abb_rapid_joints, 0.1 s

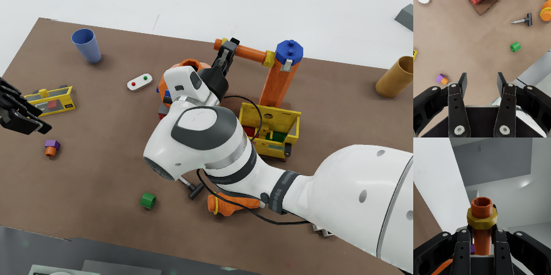R joints 21 21 35 -104 -109 103 42, 617 28 306, 97 -24 -5, 1 -20 98, 27. L joints -28 -48 20 -138 2 101 30, 348 382 301, 12 -23 -97, -64 -76 11, 50. Camera 140 4 763, 45 8 -89, 19 -98 1
T_ROB_R: MoveAbsJ [20.8,20.5,35.0,-103.6,-108.5,103.1,41.7], vmax, fine, tool0;
T_ROB_R: g_MoveTo 26.5;
T_ROB_L: MoveAbsJ [-27.8,-48.1,20.0,-138.0,2.5,101.2,29.7], vmax, fine, tool0;
T_ROB_L: g_MoveTo 50.3;

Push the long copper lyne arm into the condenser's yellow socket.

T_ROB_R: g_MoveTo 4.1;
